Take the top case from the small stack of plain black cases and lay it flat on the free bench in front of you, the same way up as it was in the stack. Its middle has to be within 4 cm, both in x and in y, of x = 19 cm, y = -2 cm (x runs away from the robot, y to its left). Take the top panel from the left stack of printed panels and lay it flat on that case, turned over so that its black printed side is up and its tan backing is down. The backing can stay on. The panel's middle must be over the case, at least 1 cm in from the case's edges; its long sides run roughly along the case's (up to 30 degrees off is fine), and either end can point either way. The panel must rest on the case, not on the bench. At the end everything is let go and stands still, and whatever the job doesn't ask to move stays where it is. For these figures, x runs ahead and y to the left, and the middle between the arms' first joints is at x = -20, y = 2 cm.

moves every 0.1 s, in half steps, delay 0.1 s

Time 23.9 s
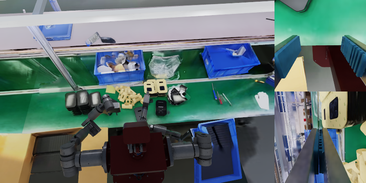C562 R519806413517527595495596474001e565792317 L447810365502600499600498507056e408773334

R492494497
R494496498
R492496497
R492494497
R492494497
R492494497
R492494497
R494494498
R492494497
R496498498
R496498498
R496496498
R496496498
R496498500
R496498500
R494496498
R494496498
R496496498
R496496498
R494494494501496490500
R495494490501492482500
R493488481503484466500
R494486473504478450500
R495484465505472438500
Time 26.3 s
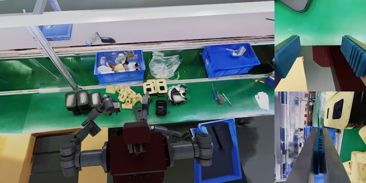C562 R518804411514523596517595475001e568792317 L447810365502600499600498507056e408773334

R493484459505468430500e556508508
R493484455506466424500
R494486453506466420500
R494488451508468422500
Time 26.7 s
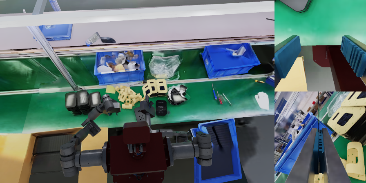C562 R516801402500516599569572488001e579794318 L447810365502600499600498507056e408773334

R492490449508470426500
R492494451509472431500e541504493
R494498453509474433500e537504489
R494510447516474425500
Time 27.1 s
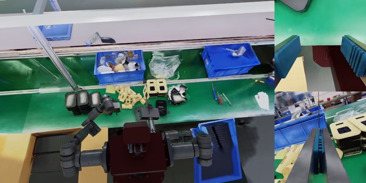C562 R515799392487514598597524509001e589794319 L447810365502600499600498507056e408773334

R492516445522472417500
R493528441527472406500
R493532439532470400500
R491540437534470402500e533500489
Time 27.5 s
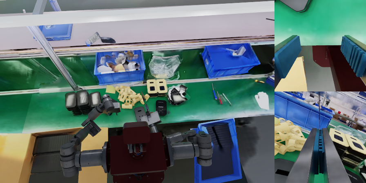C562 R514804381474510596585456527001e595793320 L447810365502600499600498507056e408773334

R493544441535472406500e529504482
R492548443530476418500
R494546447527478432500
R493542455522484452500
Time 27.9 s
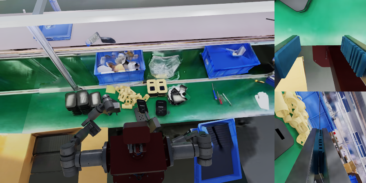C562 R512813369462509592533408523001e600793318 L447810365502600499600498507056e408773334

R495540463517490467500
R495542465514492475500
R495544467512494481500
R494544469509494483500e488514473
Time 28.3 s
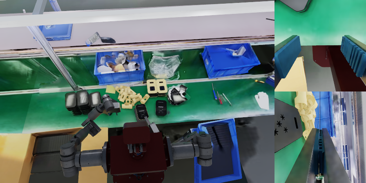C562 R512822362458508590508401512001e599794316 L447810365502600499600498507056e408773334

R494544471509496485500e488514473
R494540477507496490500
R493532481504496494500
R495524490
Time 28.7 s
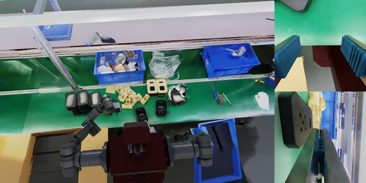C562 R512831358457507590498400507001e597797312 L447810365502600499600498507056e408773334

R494520494
R496516496
R496514496
R496510496
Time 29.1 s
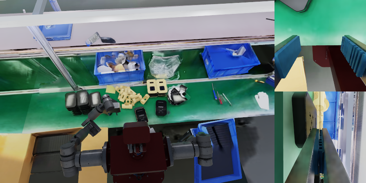C562 R512835357457506590497400505001e595797310 L447810365502600499600498507056e408773334

R496506496
R496502496
R496500496
R496500496
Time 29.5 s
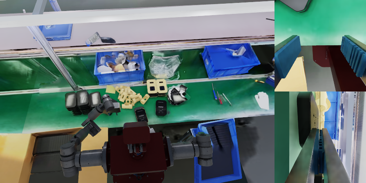C562 R512836357457506590497400505001e594798310 L447810365502600499600498507056e408773334

R496498496
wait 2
R498502498500500500515
R498502498500500500515
R498502498500500500522
R500504498500500500515
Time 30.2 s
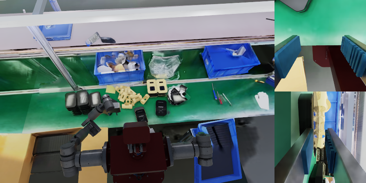C562 R512837357456506590497400506020e594798310 L447810365502600499600498507056e408773334

R500502498500498500505
hold
R501500492
R503500488
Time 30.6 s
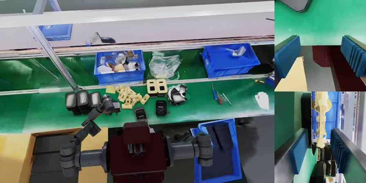C562 R512837357456507590496400506030e594798309 L447810365502600499600498507056e408773334

R510498475
R517496461
R523496468
R524494480
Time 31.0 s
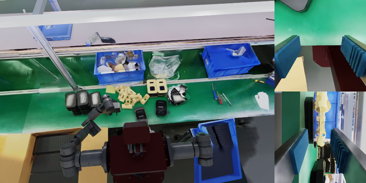C562 R514837351456507589497400506030e597798308 L447810365502600499600498507056e408773334

R531476494494498496500
R538460503490494495500
R544450507488492495500
R546444508487490491500
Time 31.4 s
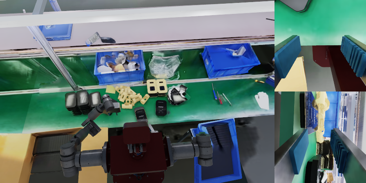C562 R521831349453512588494401511030e607795310 L447810365502600499600498507056e408773334

R536454507489492493500
R526466506490494495500
R512482501494496498500
R506496500
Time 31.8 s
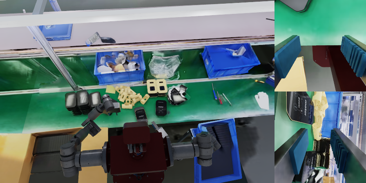C562 R528822351450521584489402518030e620788315 L447810365502600499600498507056e408773334

R500500500
hold
hold
hold
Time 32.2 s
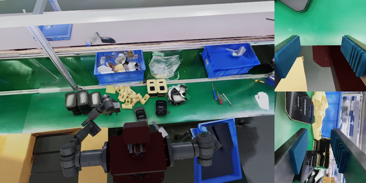C562 R528822351449521584489402518030e621787315 L447810365502600499600498507056e408773334

hold
hold
hold
hold
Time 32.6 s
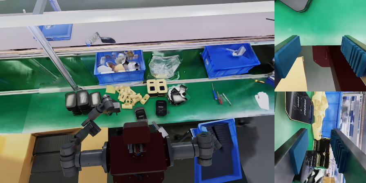C562 R528822351449521584489402518030e621787315 L447810365502600499600498507056e408773334

hold
hold
hold
hold
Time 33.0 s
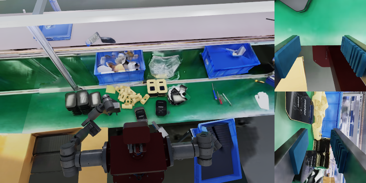C562 R528822351449521584489402518030e621787315 L447810365502600499600498507056e408773334

done
